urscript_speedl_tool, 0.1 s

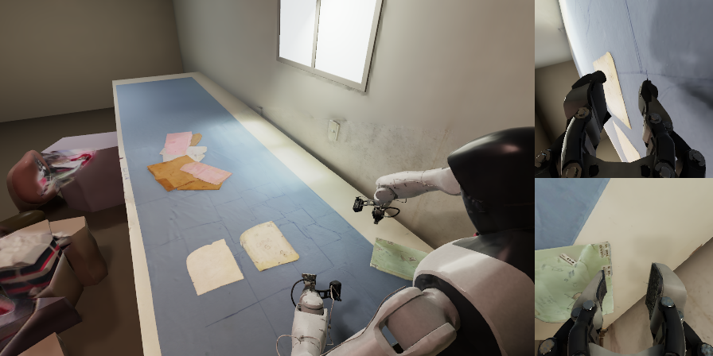R 556 958 1066, 10 97 24, 39 -26 88, 45. L 176 1027 755, 11 47 88, -6 88 -46, 33. Camera 1077, 0 55 83, 100 0 0

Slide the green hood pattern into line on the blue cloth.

speedl(in_tool([-0.035, 0.007, 0.065, 0.01, -0.02, -0.09]), a=5) # right
rq_move(161) # right
speedl(in_tool([0.086, 0.061, -0.114, 0.02, 0.24, 0.18]), a=5) # left
rq_move(184) # left
